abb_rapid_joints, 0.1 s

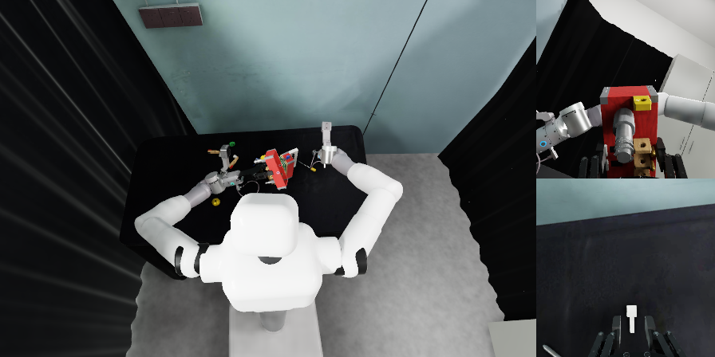R joints 81 38 -111 -65 120 16 -28, 638 -258 50, 60 -2 -80, -2 -100 1, 29. L joints -54 42 81 -82 -98 -9 -66, 396 -7 288, 2 -91 41, -87 18 45, 60. Camera -193 4 1278, 48 0 -88, 0 -100 0
T_ROB_R: MoveAbsJ [81.3,37.8,-110.8,-65.4,119.7,15.8,-27.7], vmax, fine, tool0;
T_ROB_R: g_MoveTo 28.5;
T_ROB_L: MoveAbsJ [-54.3,41.7,81.4,-82.1,-98.2,-9.1,-65.7], vmax, fine, tool0;
T_ROB_L: g_MoveTo 59.9;

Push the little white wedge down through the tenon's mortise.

T_ROB_R: MoveAbsJ [81.2,37.8,-110.8,-65.3,119.8,15.8,-27.7], vmax, fine, tool0;
T_ROB_R: g_MoveTo 29.8;
T_ROB_L: g_MoveTo 18.8;
